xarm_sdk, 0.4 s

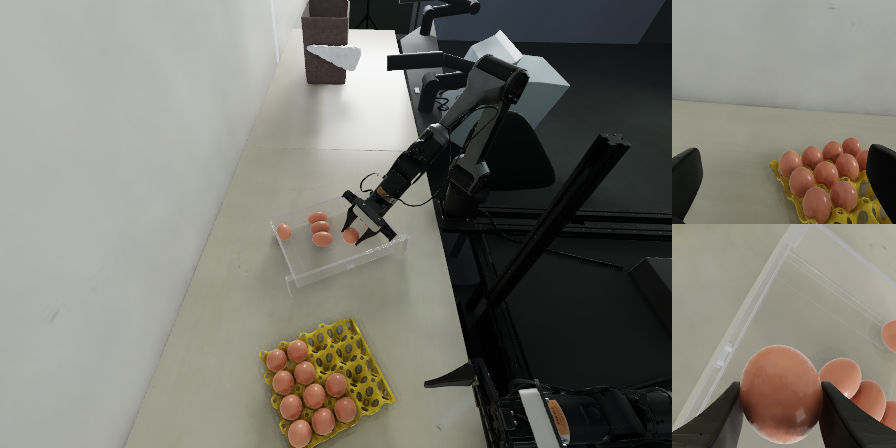R 310 -120 115, 53 22 -82, 73 -60 32, 42. L 185 309 224, 99 8 -12, 9 -99 5, 98. Camera 330 399 736, 3 -66 -75, -100 -5 0
right.set_servo_cartesian([310.1, -120.0, 115.5, 158.7, -28.6, 61.4])
right.set_gripper_position(362)
left.set_servo_cartesian([184.9, 309.4, 223.8, 157.0, -82.3, 27.9])
left.set_gripper_position(850)

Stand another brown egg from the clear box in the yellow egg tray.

right.set_servo_cartesian([321.7, -62.2, 117.6, 159.8, -35.7, 66.3])
right.set_gripper_position(274)
left.set_servo_cartesian([185.0, 309.2, 223.7, 156.9, -82.3, 28.0])
